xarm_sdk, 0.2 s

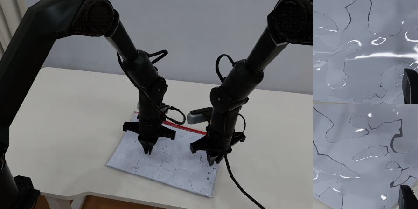R 284 -88 55, 6 3 -100, 48 -87 0, 11. L 296 94 41, -6 3 -100, -4 -100 -3, 0. Camera -227 -35 635, 77 15 -62, 20 -98 0
right.set_servo_cartesian([284.1, -88.5, 55.3, -179.9, -3.9, 29.0])
right.set_gripper_position(96)
left.set_servo_cartesian([295.9, 94.5, 41.5, -178.3, 3.6, -2.4])
left.set_gripper_position(0)

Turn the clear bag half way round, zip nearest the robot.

right.set_servo_cartesian([315.2, -104.5, 62.5, -179.4, -3.7, 20.6])
right.set_gripper_position(107)
left.set_servo_cartesian([287.1, 100.5, 44.6, -177.3, 3.6, -0.3])
